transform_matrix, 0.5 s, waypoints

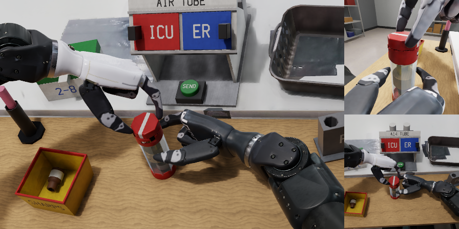R 437 63 53, -42 90 -12, 90 43 1, 41, tips 8 88 167, 8 148 177, -5 102 119, -25 104 120, -43 106 119. L 439 66 113, -32 -29 -90, 64 -77 1, 40, tips -17 84 166, -18 146 177, -2 100 118, 18 103 120, 36 106 119. Camera 18 -210 693, 58 31 -76, 22 -95 -22
right matrix: -0.057 0.904 -0.423 0.437 0.105 0.427 0.898 0.063 0.993 0.007 -0.119 0.053; gripper: 0.041; thumb: 0.008 0.088 0.167; index: 0.008 0.148 0.177; middle: -0.005 0.102 0.119; ring: -0.025 0.104 0.120; little: -0.043 0.106 0.119
left matrix: 0.695 0.644 -0.320 0.439 0.577 -0.765 -0.286 0.066 -0.429 0.014 -0.903 0.113; gripper: 0.040; thumb: -0.017 0.084 0.166; index: -0.018 0.146 0.177; middle: -0.002 0.100 0.118; ring: 0.018 0.103 0.120; little: 0.036 0.106 0.119

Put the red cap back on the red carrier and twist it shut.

right matrix: -0.077 0.865 -0.495 0.439 0.117 0.501 0.857 0.064 0.990 0.008 -0.140 0.053; gripper: 0.000
left matrix: 0.695 0.644 -0.318 0.442 0.583 -0.765 -0.273 0.069 -0.420 0.004 -0.908 0.110; gripper: 0.000
